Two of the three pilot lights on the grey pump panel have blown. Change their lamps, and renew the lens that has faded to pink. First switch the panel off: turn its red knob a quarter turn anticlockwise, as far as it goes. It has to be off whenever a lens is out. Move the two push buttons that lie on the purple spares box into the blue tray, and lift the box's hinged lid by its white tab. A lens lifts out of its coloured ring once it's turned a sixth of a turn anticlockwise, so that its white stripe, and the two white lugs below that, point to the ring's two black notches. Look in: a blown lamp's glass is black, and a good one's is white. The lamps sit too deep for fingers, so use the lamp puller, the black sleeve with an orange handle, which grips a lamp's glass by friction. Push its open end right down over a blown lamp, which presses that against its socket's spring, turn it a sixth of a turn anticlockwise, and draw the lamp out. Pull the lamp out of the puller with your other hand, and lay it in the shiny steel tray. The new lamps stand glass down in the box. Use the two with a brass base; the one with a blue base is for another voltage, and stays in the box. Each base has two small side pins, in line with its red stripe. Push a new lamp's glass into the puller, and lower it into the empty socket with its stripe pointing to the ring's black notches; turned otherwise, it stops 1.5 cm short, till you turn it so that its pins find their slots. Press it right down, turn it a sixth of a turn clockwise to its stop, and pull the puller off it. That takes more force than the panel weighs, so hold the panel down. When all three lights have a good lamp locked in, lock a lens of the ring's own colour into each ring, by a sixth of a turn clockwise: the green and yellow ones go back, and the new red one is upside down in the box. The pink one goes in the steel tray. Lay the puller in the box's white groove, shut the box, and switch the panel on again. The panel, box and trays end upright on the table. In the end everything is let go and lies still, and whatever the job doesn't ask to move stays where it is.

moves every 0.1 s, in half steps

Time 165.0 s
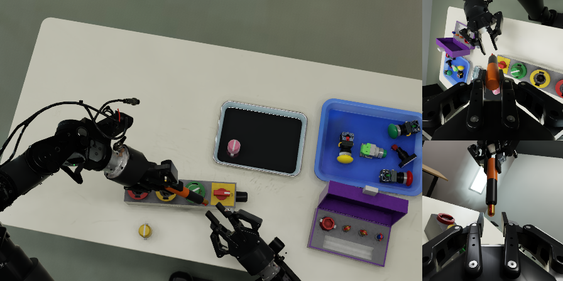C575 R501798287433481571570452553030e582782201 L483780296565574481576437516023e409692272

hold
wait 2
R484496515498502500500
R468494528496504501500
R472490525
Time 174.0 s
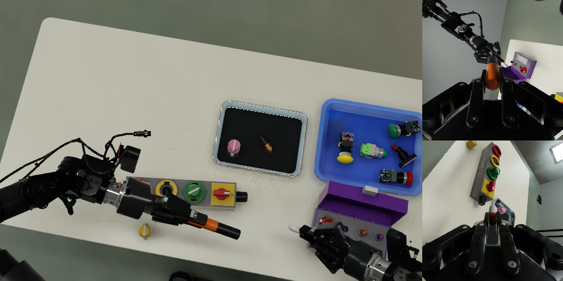C575 R549790274426549547493425566013e613707215 L497766276593523471528405511023e394715270

R435458477517496552490
R438464481514496546490
R443470478511494541490e514572501
R448472483510494535490e519582468
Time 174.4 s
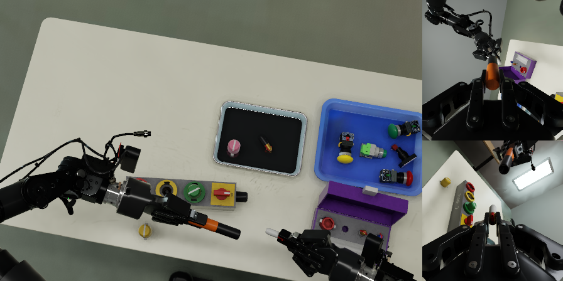C575 R535780271413516547514418555013e615718219 L497766276593523471528405511023e394715270

R459476485508500533490
R460480483506500531490
R456478481508496531490
R465484486507498525490
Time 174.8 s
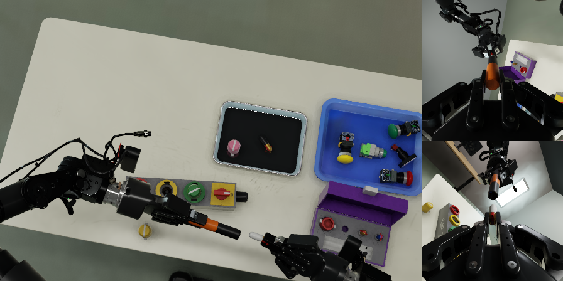C575 R527774269411493545531419549013e616733213 L497766276593523471528405511023e394715270

R474490490504500522490
R487496494500498512490
R498502498
hold
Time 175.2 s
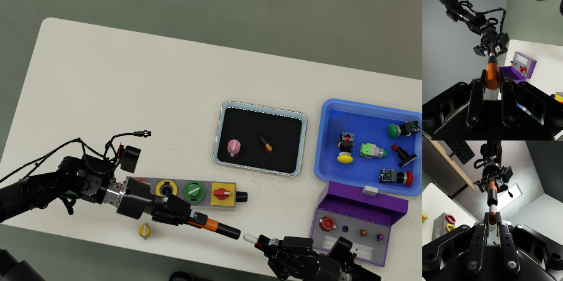C575 R524774268411487544536421549013e616740211 L497766276593523471528405511023e394715270

hold
hold
L506502499
L512504498
L510504498
